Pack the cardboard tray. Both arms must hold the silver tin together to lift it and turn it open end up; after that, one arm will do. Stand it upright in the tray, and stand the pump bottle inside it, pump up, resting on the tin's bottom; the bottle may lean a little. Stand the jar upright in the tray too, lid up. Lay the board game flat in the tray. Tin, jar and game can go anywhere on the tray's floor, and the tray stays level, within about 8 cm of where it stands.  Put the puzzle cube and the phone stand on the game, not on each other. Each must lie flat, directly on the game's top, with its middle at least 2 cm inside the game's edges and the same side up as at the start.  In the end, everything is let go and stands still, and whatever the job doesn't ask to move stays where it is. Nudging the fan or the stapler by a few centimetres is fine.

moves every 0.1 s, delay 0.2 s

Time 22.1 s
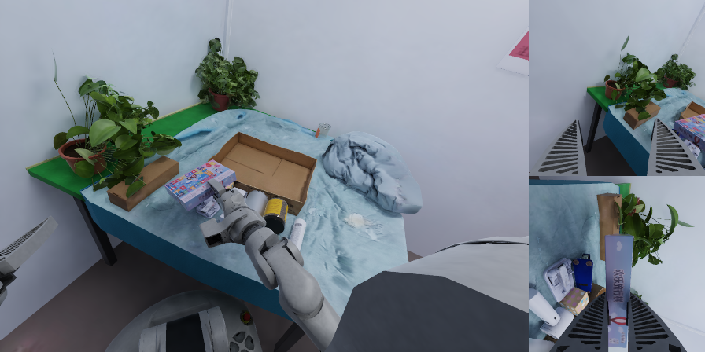C538 R479616374450524583466406507031e571595232 L404600304466535588585472544119e477561156 E476541

hold
R506499510498501498490
R513500521496501497490
R517498528496502497490
R518499530496502496490
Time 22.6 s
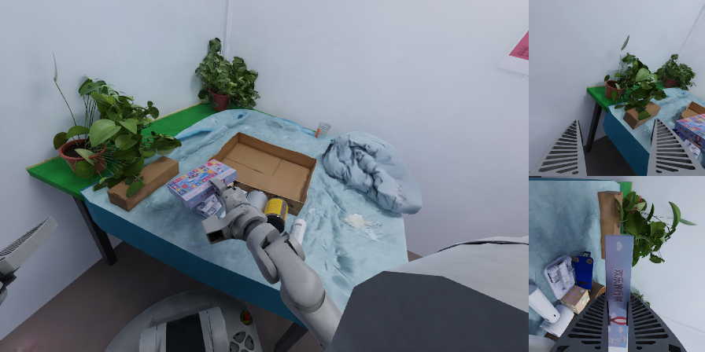C538 R482617377452528583464407511031e571597235 L404600304466535588585472544119e477561156 E476541

R519499531496502496490
R511498520498501498490
R510499520498500499490
R515502526497500498490
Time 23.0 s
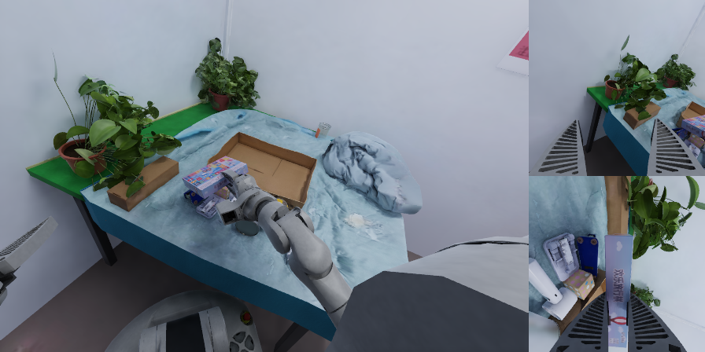C538 R489616388455535582460410517031e571599245 L404600304466535588585472544119e477561156 E476541

R520501533497501497490
R511500521
R510500522499499500490
R513502528
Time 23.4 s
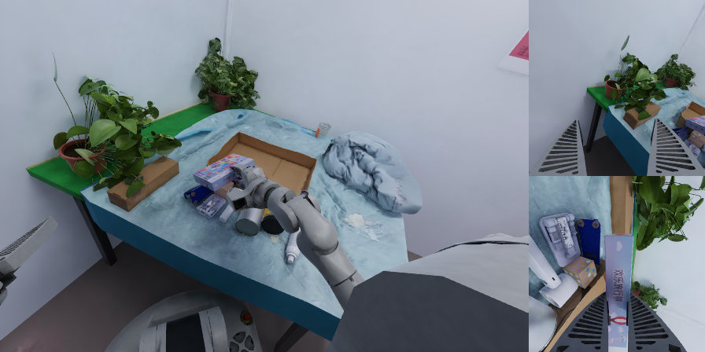C538 R495617398457539581458412521031e572600254 L404600304466535588585472544119e477561156 E476541

R517501535500499501490
R510500523
R510501523500498502490
R511502528500496504490
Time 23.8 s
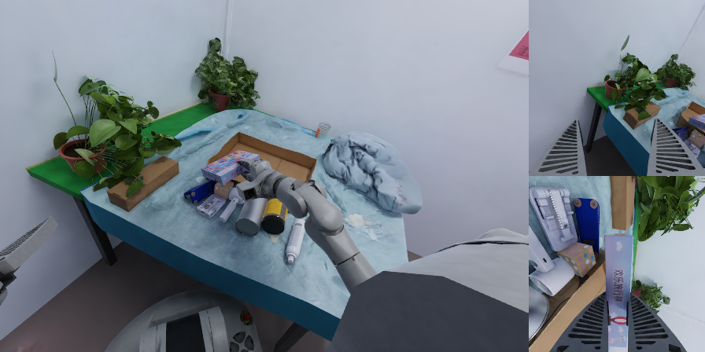C538 R501618408455540580459411521031e574599264 L404600304466535588585472544119e477561156 E476541

R516503535501496503490
R510501524501498502490
R510501524501497502490
R511502529501495504490
